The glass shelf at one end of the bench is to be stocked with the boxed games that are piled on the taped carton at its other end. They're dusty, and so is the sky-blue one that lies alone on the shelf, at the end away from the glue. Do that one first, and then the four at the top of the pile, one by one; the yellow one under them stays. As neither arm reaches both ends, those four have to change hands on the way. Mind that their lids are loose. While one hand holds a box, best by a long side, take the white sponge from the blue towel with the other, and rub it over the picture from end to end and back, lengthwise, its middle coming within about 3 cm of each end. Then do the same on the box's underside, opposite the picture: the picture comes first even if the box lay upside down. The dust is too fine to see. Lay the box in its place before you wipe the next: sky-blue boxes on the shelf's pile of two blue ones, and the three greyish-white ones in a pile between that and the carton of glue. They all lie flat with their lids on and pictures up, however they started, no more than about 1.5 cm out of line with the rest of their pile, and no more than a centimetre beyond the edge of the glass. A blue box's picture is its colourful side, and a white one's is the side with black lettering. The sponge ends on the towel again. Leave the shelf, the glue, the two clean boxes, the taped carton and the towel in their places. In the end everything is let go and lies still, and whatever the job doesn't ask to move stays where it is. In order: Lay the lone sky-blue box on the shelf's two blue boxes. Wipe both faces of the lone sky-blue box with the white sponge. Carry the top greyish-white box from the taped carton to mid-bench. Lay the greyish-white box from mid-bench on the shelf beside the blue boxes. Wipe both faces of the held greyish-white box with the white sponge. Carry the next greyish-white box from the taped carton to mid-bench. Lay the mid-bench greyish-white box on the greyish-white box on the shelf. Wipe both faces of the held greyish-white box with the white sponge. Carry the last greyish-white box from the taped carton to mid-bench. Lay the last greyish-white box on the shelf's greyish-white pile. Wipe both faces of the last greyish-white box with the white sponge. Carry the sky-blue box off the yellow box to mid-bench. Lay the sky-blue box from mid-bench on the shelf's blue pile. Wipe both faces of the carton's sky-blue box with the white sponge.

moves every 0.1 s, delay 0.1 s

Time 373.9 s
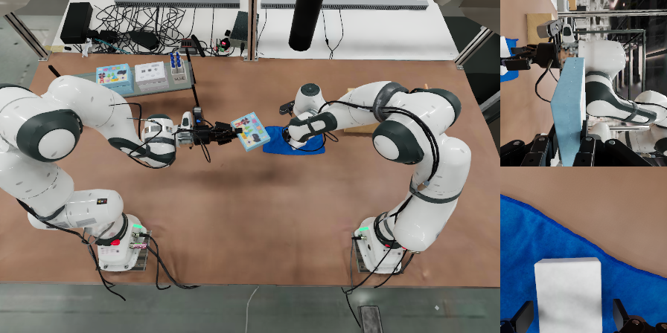C566 R565779413503600502589497545088e607632337 L501719383600500508500400500026e389619328

R497501496498499503500
R498501496498499503500
R498501496497499503500
R498501496497499503500
R498501496497499503500
R498501496497499503500
R498501496497499503500
R499501497498499503500
R500500498
hold
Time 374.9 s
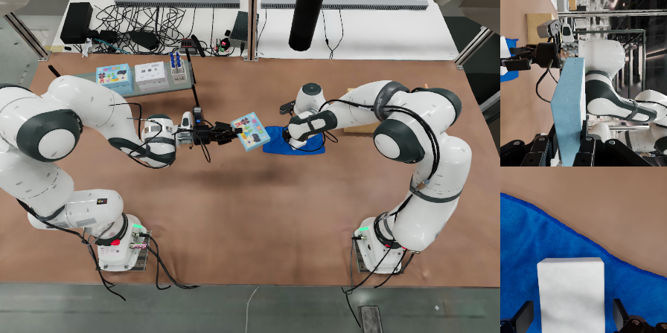C566 R565780412500600500589500545088e608632338 L501719383600500508500400500026e389619328

R499499498
R499499498
R499499498
hold
hold
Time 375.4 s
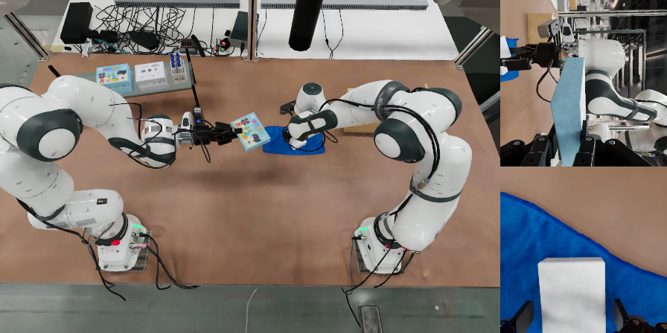C566 R565780412500600500589500546088e608632338 L501719383600500508500400500026e389619328

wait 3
R501499499500500500460
R501499499500500500460
R501499499500500500460
R501499499500500500460
R501499499500500500460
